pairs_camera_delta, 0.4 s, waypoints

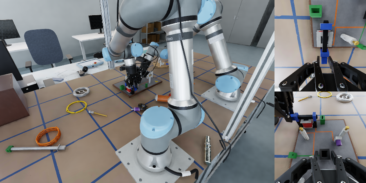R 9 -107 1151, -43 89 14, -64 -41 65, 45. L -18 -22 974, 17 91 37, 77 -36 54, 31. Camera 579, -1 -84 -54

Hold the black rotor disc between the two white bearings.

R: position x=+4 y=-7 z=-1 rotation rx=-0.1 ry=-0.1 rz=+0.0 grip=-1 | L: position x=-1 y=-10 z=-4 rotation rx=+0.2 ry=+0.2 rz=+0.1 grip=+1
